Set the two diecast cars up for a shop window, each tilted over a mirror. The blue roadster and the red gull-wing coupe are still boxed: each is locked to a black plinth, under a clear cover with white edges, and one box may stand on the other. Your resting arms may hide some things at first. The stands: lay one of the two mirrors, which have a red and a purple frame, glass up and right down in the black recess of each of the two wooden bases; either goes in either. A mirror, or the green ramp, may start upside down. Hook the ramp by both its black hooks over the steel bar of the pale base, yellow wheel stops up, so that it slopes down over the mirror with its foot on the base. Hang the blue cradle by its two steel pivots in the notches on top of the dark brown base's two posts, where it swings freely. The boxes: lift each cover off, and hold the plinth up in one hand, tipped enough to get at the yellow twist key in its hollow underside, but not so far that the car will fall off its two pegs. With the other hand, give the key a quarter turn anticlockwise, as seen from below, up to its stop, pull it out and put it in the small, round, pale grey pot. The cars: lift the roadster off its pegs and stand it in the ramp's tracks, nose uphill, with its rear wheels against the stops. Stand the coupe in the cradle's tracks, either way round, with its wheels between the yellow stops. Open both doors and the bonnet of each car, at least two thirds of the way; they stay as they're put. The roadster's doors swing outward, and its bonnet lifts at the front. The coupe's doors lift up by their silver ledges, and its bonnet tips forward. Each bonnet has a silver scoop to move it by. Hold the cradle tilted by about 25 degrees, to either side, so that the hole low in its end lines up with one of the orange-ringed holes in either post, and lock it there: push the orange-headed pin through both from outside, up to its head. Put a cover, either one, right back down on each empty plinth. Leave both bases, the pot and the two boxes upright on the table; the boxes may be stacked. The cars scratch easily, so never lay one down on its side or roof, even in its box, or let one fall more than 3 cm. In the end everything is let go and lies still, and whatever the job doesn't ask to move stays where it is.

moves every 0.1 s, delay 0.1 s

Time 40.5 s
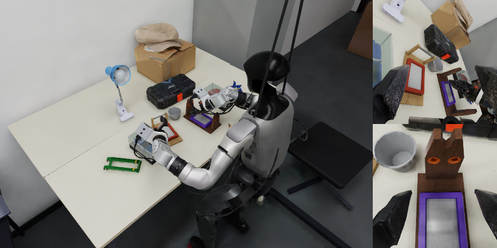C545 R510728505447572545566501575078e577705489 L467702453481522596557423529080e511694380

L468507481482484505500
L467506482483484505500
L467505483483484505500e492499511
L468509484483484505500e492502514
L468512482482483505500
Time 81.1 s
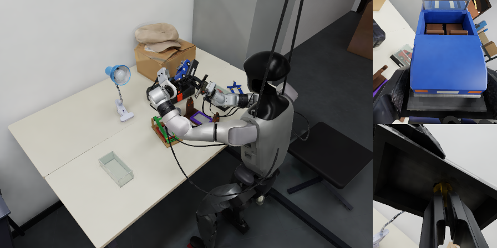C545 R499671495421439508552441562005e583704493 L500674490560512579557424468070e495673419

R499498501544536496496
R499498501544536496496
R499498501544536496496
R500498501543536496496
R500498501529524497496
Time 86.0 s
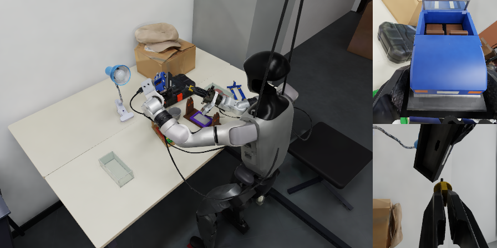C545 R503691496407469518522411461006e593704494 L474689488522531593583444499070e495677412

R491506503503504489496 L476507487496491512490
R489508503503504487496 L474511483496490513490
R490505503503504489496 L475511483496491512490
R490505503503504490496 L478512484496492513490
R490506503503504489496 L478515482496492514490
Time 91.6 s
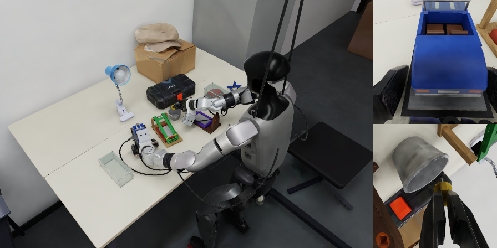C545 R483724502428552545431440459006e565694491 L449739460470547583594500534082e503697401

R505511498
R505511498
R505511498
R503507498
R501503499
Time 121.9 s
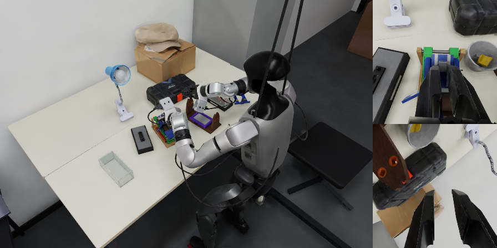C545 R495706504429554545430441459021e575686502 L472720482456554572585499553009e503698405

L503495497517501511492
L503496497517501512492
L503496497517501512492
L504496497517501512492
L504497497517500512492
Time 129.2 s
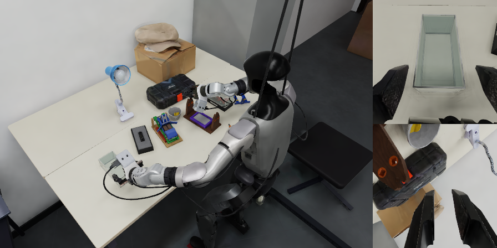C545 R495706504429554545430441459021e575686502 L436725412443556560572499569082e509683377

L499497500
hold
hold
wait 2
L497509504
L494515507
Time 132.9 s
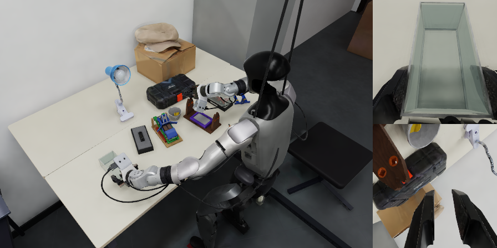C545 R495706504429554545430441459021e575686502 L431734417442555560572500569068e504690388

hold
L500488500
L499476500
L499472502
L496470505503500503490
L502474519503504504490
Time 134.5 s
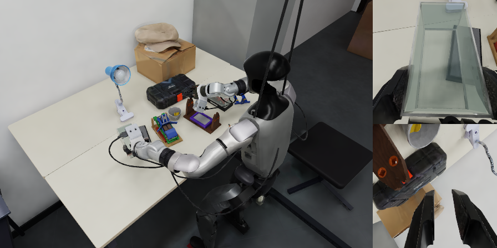C545 R495706504429554545430441459021e575686502 L444719443461557572587498549068e503683386

L512490538502510503490
L510497531501508503490
L507502524501506503490
L504503520502505503490
L501499517503504504490
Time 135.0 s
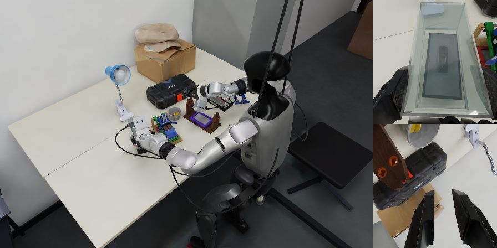C545 R495706504429554545430441459021e575686502 L450721455471558576593497538068e501686391

L498494512503503504490
L496494509503502504490
L495495507503501504490
L495496506503500504490
L495495506504500504490
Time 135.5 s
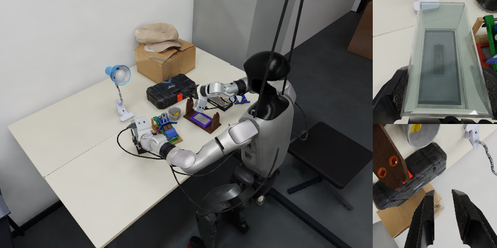C545 R495706504429554545430441459021e575686502 L451725458473558577594497535068e501688393

L496497505503500504490
L496498505503500504490
L495495505503501504490
L496493504503500503490
L496493503502500502490
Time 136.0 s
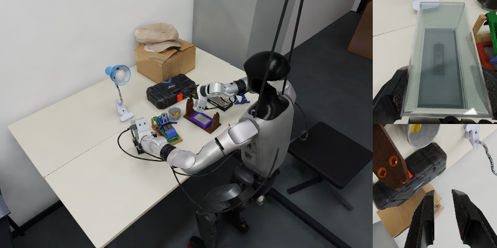C545 R495706504429554545430441459021e575686502 L451727458472557578594498535068e501689393

L497492504
L497493504
L496493504
L497493503
L497493503
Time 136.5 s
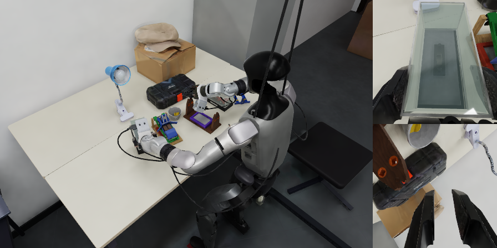C545 R495706504429554545430441459021e575686502 L450727459472557578594498535068e501689394

L498494503
L499495502
L499497501
hold
hold
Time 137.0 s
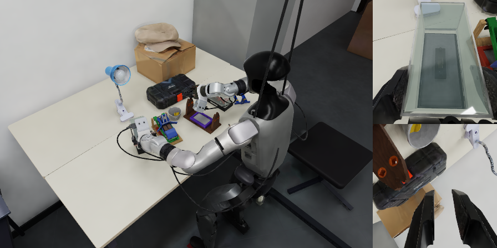C545 R495706504429554545430441459021e575686502 L450726459471555578594499535068e501689394

hold
L500501500
L500503500
L500505499
L500507499
L500509498
L501510498
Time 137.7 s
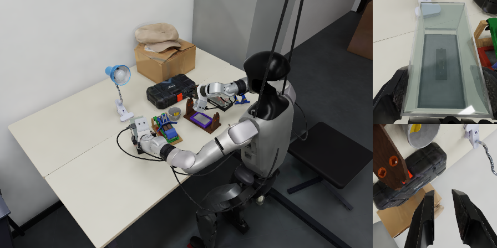C545 R495706504429554545430441459021e575686502 L449726459471554579594500535068e501690394

L501508498
L501506498
L501505498
L502505499
L502504499
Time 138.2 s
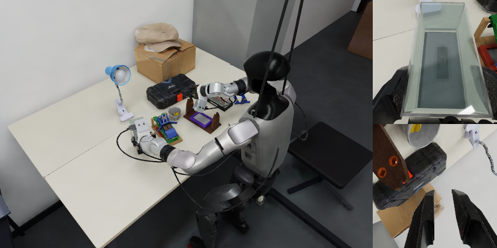C545 R495706504429554545430441459021e575686502 L449727459471554579594500535068e501690394

L501503499
L501502500
hold
hold
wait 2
L500500499500500500515
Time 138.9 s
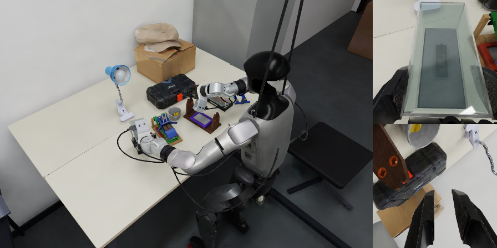C545 R495706504429554545430441459021e575686502 L450728459471555578594499535068e501691394

L500500499500500500515
L500500500500500500512
L500502499
hold
L500502499
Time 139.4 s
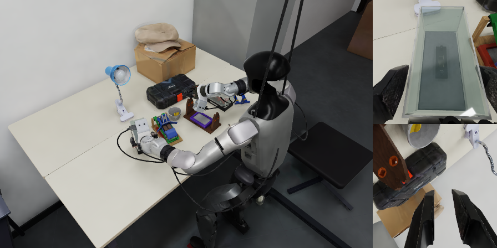C545 R495706504429554545430441459021e575686502 L449727459471554579594500535082e501690394

L500502499
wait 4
R496488501495502506500 L502492495
R492475502490503513500 L504483491
R490466503486505517500 L506476490
R490465502485505518500 L506473491
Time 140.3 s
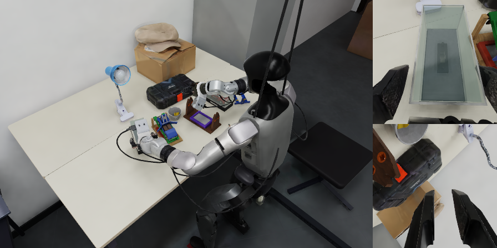C545 R494701504425551543434433465021e574686502 L450725456471556578594500535082e501689392

R493468505485505518500 L505482495
R495469508486506518500 L503491499
R498472511485507517500 L501497501
R499474513485507517500
R502477516485507517500 L500498500
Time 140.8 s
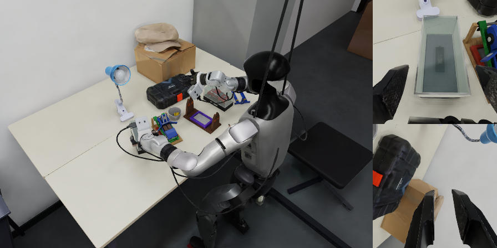C545 R491687508417538541453413487021e573687501 L451720455472555578594500534082e502686389

R504479517486508517500 L500498500
R506482516487508515506
R506485515488507514506
R508486517488507514500
R509487520487508515500
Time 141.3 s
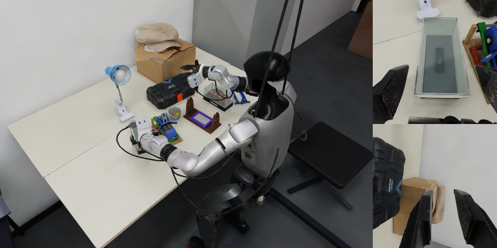C545 R493679515415527545474404509027e574690500 L451719455472555579594499534082e502685388

R511488521487509515500
R513490521487509514500
R513493519488508512512
R512495517489507511512
R514496519489508512506
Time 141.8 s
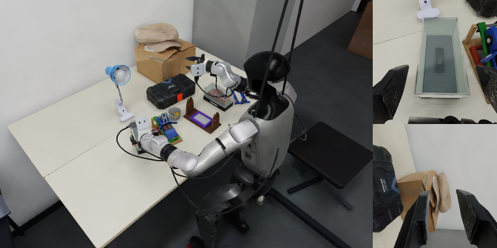C545 R498674525417519552497405530035e575693498 L451719455471555579594499534082e502685388

R516497522487510513500
R516499520488509511511
R514500516490507509511
R516503518490508509507
R519504520488510511500
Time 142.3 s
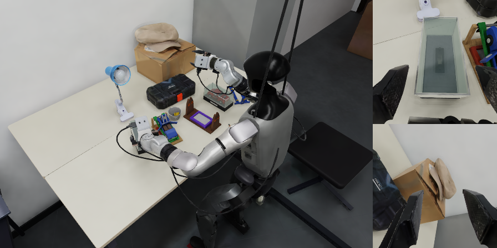C545 R505673534422515561518412545049e575696496 L451719455471555579594499534082e502685388

R522506522486511512500
R523507522486512512500
R520508518488510509511
R517508514491508507511
R519510515490509507506
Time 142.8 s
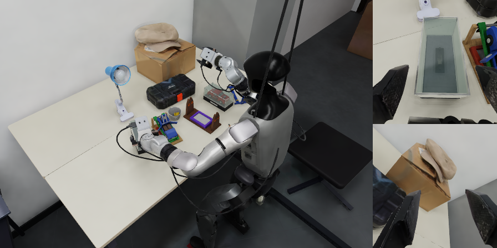C545 R515675545432516571541427555058e575698494 L451719455471555579594499534082e502685388

R522513516488510508500
R523515516487511508507
R521515513488510507507
R520516511489509507509
R520517510489509506506
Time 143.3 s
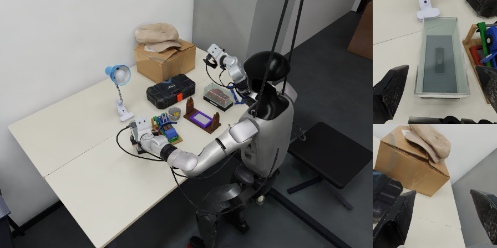C545 R525680553443522579559445558068e575700493 L451719455471555579594499534082e502685388

R522520510488510506500
R525522510487512507500
R524525508487511506506
R523524506487510505506
R523526504487511505500
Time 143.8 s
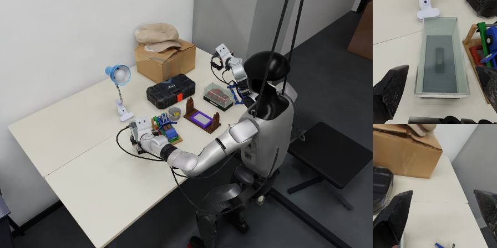C545 R538690559455533583576464555076e574702491 L451719455471555579594499534082e502685388

R523529502486511505500
R514521500491507503500
R515521498491507502500
R517526496489508502500
R513522496491506501500
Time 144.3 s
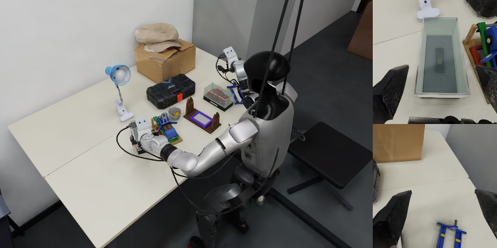C545 R549701561467546582587481546078e574703489 L451719455471555579594499534082e502685388

R514522495491506502500e495503492
R515526493490507502500e494504490
R516522494492507501500
R515520494493507501500
R514523491491507501500
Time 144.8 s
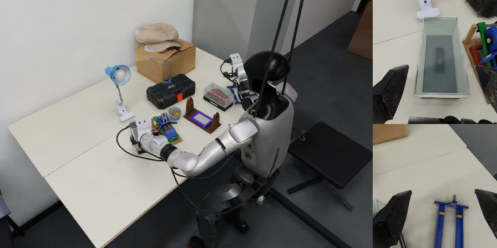C545 R558713559476558578594493534078e572704486 L451719455471555579594499534082e502685388

R513523490492506501500
R507512493496503499500
R504509494497502499500e495501494
R503507495497501499500e493499494
R503507496498501500500
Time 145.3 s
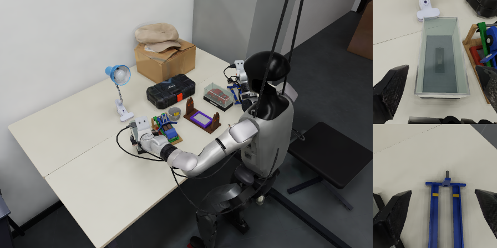C545 R565723555483568571597499524078e572706484 L451719455471555579594499534082e502685388

R499500499500500500500
R495497500501499500500
R494496500501499500500
R493497500501498500500
R493497500501498500500
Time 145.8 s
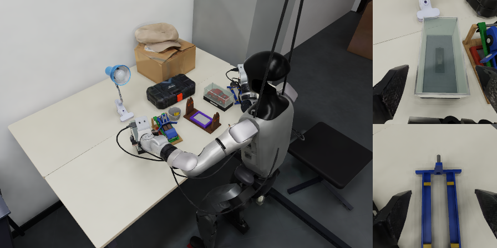C545 R569728554486572568598502519078e571706482 L451719455471555579594499534082e502685388

R493497500501498500500e491496497
R492496500e490495497
R492492503503497499500
R492488506504496499500
R488488505504496500500
